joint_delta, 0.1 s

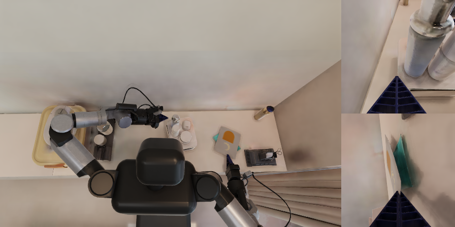R joints 72 -55 -1 -118 -41 -40 4, 160 -412 34, 94 -4 -34, -34 2 -94, 3. L joints 80 149 80 -121 125 8 127, 360 -38 144, 18 -83 -53, -98 -21 0, 0. Camera 3 -49 1171, 35 -1 -94, 1 -100 1

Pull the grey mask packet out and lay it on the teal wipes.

R502498499501499503501515
